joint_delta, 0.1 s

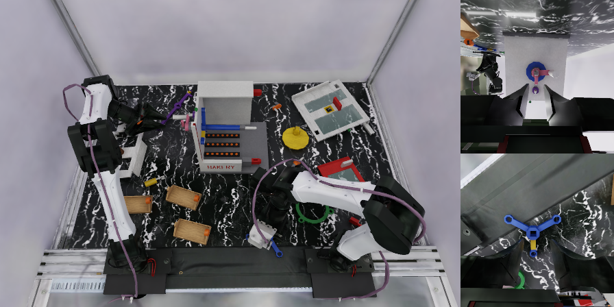R joints 53 85 48 -55 -31 -97, 87 -93 52, -41 27 -87, 50 87 3, 55. L joints 12 136 124 -93 47 -71, 428 260 155, -2 -75 -66, 100 1 -3, 32. Camera -183 11 959, 52 1 -86, 0 -100 -1

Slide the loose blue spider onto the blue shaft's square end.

R506509473530498512501 L500500500500500500499
